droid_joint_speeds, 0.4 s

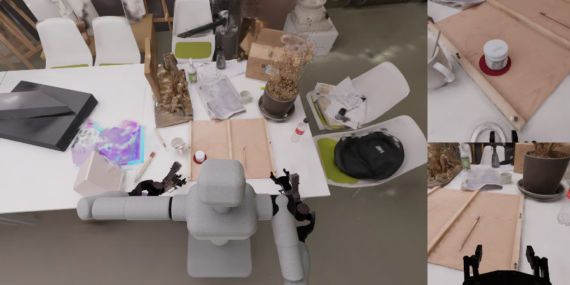R joints -66 9 34 -126 29 -6 33, 249 -336 162, 93 23 -29, 23 -97 -3, 71. L joints -33 90 94 -125 -57 1 12, 266 234 44, 52 -42 -75, -62 -78 0, 28. Camera -181 23 1357, 47 0 -88, -1 -100 -1

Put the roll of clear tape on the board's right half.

[0.00, 0.00, 0.00, 0.00, 0.00, 0.00, 0.00, 0.00, 0.08, -0.23, 0.07, 0.23, 0.09, -0.13, 0.09, 0.62]
